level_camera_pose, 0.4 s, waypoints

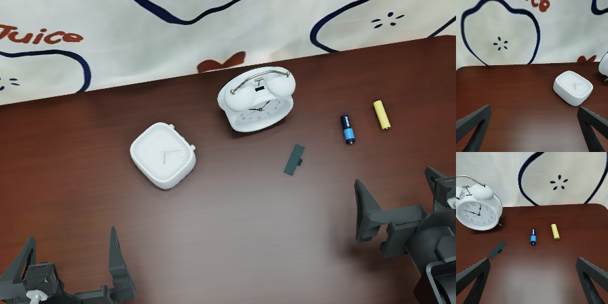R 227 614 148, -19 43 88, 98 6 19, 99. L -195 597 66, -13 34 93, 99 3 13, 99. Camera 739, 0 96 30, 100 0 0
R557654287481543588598506519099 L451649267487534593599503513099

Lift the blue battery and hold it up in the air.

R547667307482573566598505521099
